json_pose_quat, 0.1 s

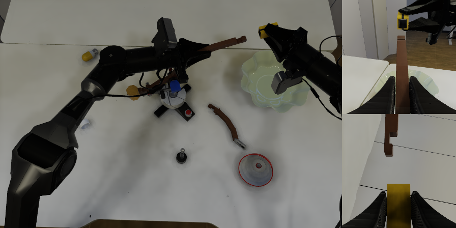R 555 -209 301, 70 70 -10, -5 19 98, 22. L 523 -62 260, 31 -94 -11, -95 -31 -1, 12. Camera 106 -16 863, 38 3 -93, 9 -100 0
{"right": {"position": [0.555, -0.209, 0.301], "rotation": [0.309, 0.224, 0.707, 0.595], "gripper": 0.022}, "left": {"position": [0.523, -0.062, 0.260], "rotation": [0.386, 0.602, -0.441, 0.542], "gripper": 0.012}}

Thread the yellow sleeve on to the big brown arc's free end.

{"right": {"position": [0.556, -0.201, 0.295], "rotation": [0.297, 0.207, 0.708, 0.606], "gripper": 0.000}, "left": {"position": [0.522, -0.064, 0.261], "rotation": [0.388, 0.598, -0.442, 0.544], "gripper": 0.000}}
